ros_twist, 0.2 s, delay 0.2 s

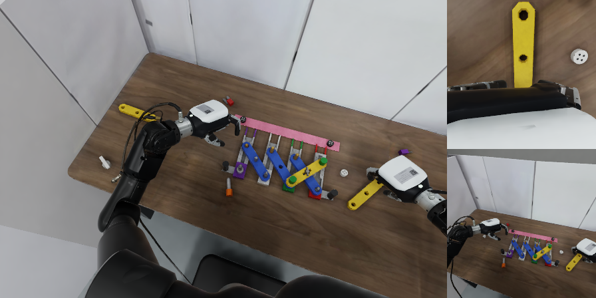R 441 -273 47, 0 0 -100, 59 81 0, 43, tips -48 127 170, -44 186 167, -39 122 101, -55 121 97, -76 122 92. L 419 198 118, -9 -50 -86, 78 -58 25, 40, tips 30 128 177, 28 184 175, 27 120 107, 46 120 106, 67 124 106. Camera 56 99 807, 42 13 -90, 31 -95 0

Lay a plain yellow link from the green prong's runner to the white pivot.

right_twist: {linear: {x: 0.001, y: 0.001, z: 0.002}, angular: {x: 0.00, y: 0.00, z: 0.00}}
right_gripper: {position: 0.052}
right_thumb: {thumb_x: 0.000, thumb_y: 0.000, thumb_z: 0.000}
right_index: {index_x: 0.000, index_y: 0.000, index_z: 0.000}
right_middle: {middle_x: 0.000, middle_y: 0.000, middle_z: 0.000}
right_ring: {ring_x: 0.000, ring_y: 0.000, ring_z: 0.000}
right_little: {little_x: 0.000, little_y: 0.000, little_z: 0.000}
left_twist: {linear: {x: 0.050, y: 0.251, z: 0.039}, angular: {x: 0.25, y: -0.43, z: 0.03}}
left_gripper: {position: 0.048}
left_thumb: {thumb_x: 0.000, thumb_y: 0.000, thumb_z: 0.000}
left_index: {index_x: 0.000, index_y: 0.000, index_z: 0.000}
left_middle: {middle_x: 0.000, middle_y: 0.000, middle_z: 0.000}
left_ring: {ring_x: 0.000, ring_y: 0.000, ring_z: 0.000}
left_little: {little_x: 0.000, little_y: 0.000, little_z: 0.000}
